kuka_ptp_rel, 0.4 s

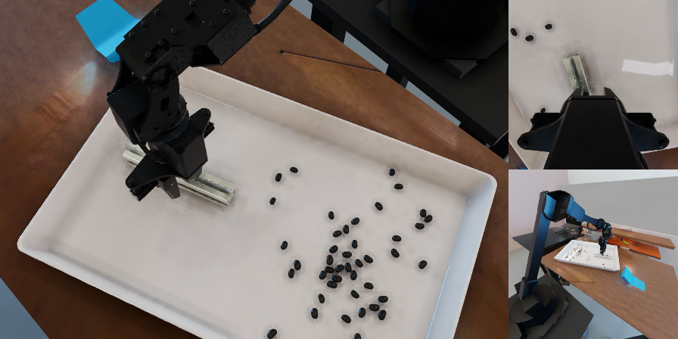R joints -5 31 -10 1 70 -103, 404 -27 44, -1 2 -100, 99 13 -1, 24. Camera 516 209 533, -31 -35 -89, -74 67 0

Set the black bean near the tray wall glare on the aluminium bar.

PTP_REL {A1 9.71, A2 3.40, A3 -5.93, A4 -0.47, A5 1.42, A6 46.33}
GRIP(24.8)
